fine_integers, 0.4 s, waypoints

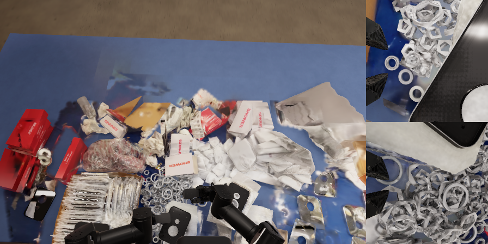R 420 6 44, 11 38 -92, 98 11 16, 19. L 248 252 47, -1 9 -100, -99 -17 0, 42. Camera 67 52 1527, 49 1 -87, 4 -100 1
42001,614,4374,-19174,-22073,-5465,1869,24847,25241,4662,-23533,19838,1040,4211

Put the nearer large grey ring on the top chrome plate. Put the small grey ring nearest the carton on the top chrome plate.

42027,863,1592,-19150,-22075,-5458,1929,24502,25233,1605,-23573,19848,1057,4226
